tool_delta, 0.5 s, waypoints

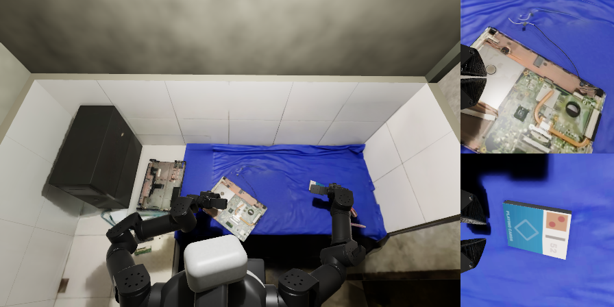R 590 1299 441, 25 89 38, 14 -42 90, 17. L -66 1207 360, 39 87 31, -10 37 -92, 0. Camera 1343, 0 88 47, 100 0 0

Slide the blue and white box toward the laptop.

R510490522500500500501 L497496500499501502500
